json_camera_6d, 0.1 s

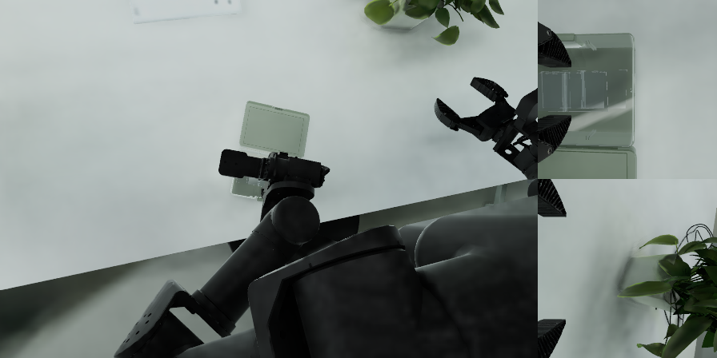R 458 -227 862, -48 -72 51, 86 -49 11, 105. L 1 -5 829, -18 2 98, 17 -98 5, 54. Camera 857, 17 -2 -98
{"right": {"position": [0.458, -0.227, 0.862], "rotation": [-0.171, -0.490, -0.855, 0.862, -0.495, 0.111], "gripper": 0.105}, "left": {"position": [0.001, -0.005, 0.829], "rotation": [-0.969, -0.181, -0.170, 0.174, -0.983, 0.053], "gripper": 0.054}}

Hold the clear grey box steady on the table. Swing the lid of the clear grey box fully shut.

{"right": {"position": [0.419, -0.212, 0.861], "rotation": [-0.322, -0.304, -0.897, 0.763, -0.644, -0.055], "gripper": 0.080}, "left": {"position": [0.002, -0.003, 0.791], "rotation": [-0.932, -0.290, -0.218, 0.295, -0.956, 0.012], "gripper": 0.028}}
